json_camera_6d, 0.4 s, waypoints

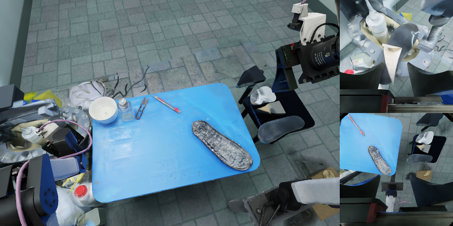R 319 -82 476, -18 5 98, 94 -29 19, 87. L -465 123 782, -74 -28 61, 58 -71 39, 71. Camera 860, 0 -47 -88
{"right": {"position": [0.319, -0.082, 0.476], "rotation": [-0.294, -0.956, -0.010, 0.939, -0.291, 0.185], "gripper": 0.087}, "left": {"position": [-0.465, 0.123, 0.782], "rotation": [-0.327, -0.646, -0.690, 0.584, -0.712, 0.390], "gripper": 0.071}}

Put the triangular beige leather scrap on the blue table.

{"right": {"position": [0.319, -0.082, 0.476], "rotation": [-0.294, -0.956, -0.010, 0.939, -0.291, 0.185], "gripper": 0.087}, "left": {"position": [-0.488, 0.120, 0.793], "rotation": [-0.330, -0.655, -0.679, 0.587, -0.706, 0.395], "gripper": 0.070}}
